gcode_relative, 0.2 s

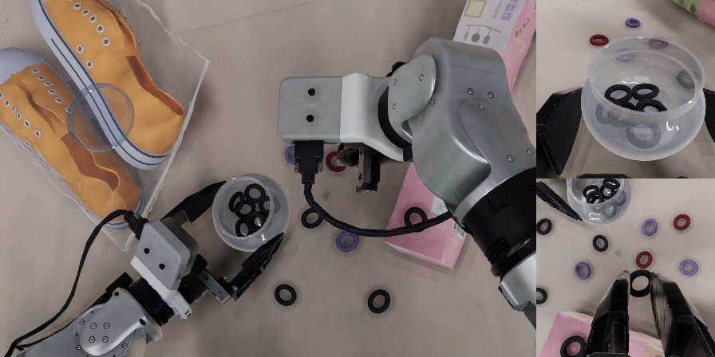R 317 -37 88, -5 57 -82, 100 7 -1, 17. L 261 72 24, 77 -56 -31, -59 -81 1, 75. Camera 162 -191 713, 19 33 -93, 13 -94 -31

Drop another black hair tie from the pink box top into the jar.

T1 G91 G1 X-18.0 Y49.3 Z-9.1 A0.0 B0.0 C0.0 S10.2
T2 G91 G1 X0.0 Y0.0 Z0.0 A0.0 B0.0 C0.0 S60.0
